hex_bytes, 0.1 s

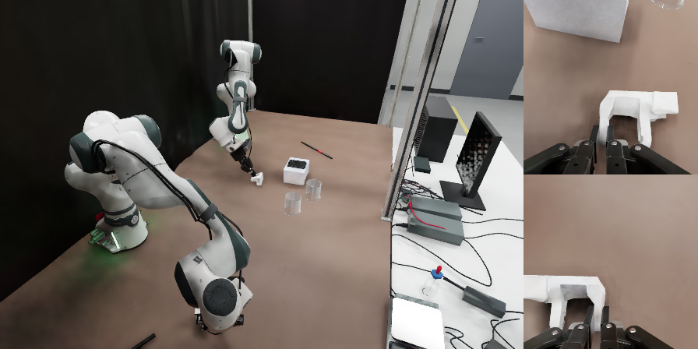R -124 827 516, -12 91 39, 99 11 5, 10. L -45 826 1383, 59 79 -17, -14 -10 -98, 11. Camera 854, 0 52 86, 100 0 0

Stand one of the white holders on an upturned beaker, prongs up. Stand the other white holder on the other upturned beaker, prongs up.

8217FB7C0800800800FFF82D80A7C8800800800FF4
